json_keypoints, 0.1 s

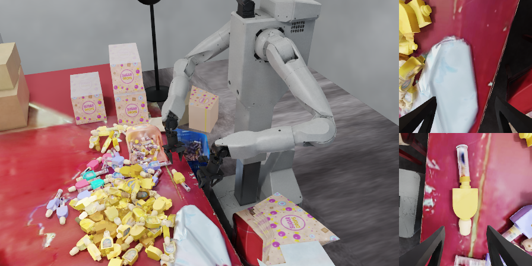R 515 169 120, -5 31 -95, 98 18 0, 49. L 435 430 152, 31 0 -95, -94 -17 -30, 67. Base. Camera 838 1605 1298, -25 -79 -56, -95 30 0
{"right": {"points": [521.2, 131.9, 233.7, 481.0, 162.4, 119.4, 549.1, 174.8, 119.7]}, "left": {"points": [398.4, 430.3, 266.0, 394.3, 422.9, 138.7, 475.9, 437.7, 164.9]}, "base": [0.0, 0.0, 0.000]}

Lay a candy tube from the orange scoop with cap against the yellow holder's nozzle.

{"done": true}
